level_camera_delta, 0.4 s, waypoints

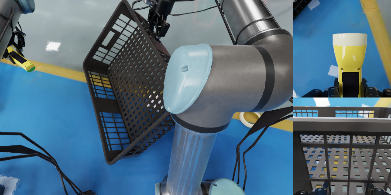R 42 477 677, -23 97 -9, -37 0 93, 59. L -508 511 561, -1 100 0, 57 1 82, 35. Camera 794, 3 81 59, 100 -3 0

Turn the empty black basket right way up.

R612622543480500549459 L500500500500500500465
